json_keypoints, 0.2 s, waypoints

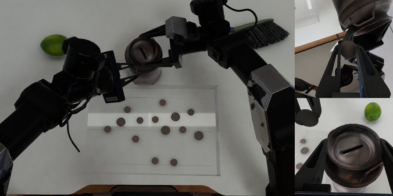R 409 16 154, -9 96 -25, 99 10 1, 70. L 345 46 182, 43 -63 -64, 90 22 38, 23. Camera 103 1 876, 25 1 -97, 0 -100 -1
{"right": {"points": [420.1, -100.0, 184.8, 364.3, 11.1, 153.8, 453.5, 20.0, 154.8]}, "left": {"points": [293.9, 121.9, 259.3, 364.3, 50.5, 189.9, 325.9, 41.1, 173.8]}}

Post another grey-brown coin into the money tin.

{"right": {"points": [420.2, -99.9, 184.8, 369.8, 11.7, 154.0, 448.1, 19.6, 154.8]}, "left": {"points": [320.3, 117.9, 275.8, 383.4, 50.0, 197.9, 354.3, 39.7, 189.9]}}
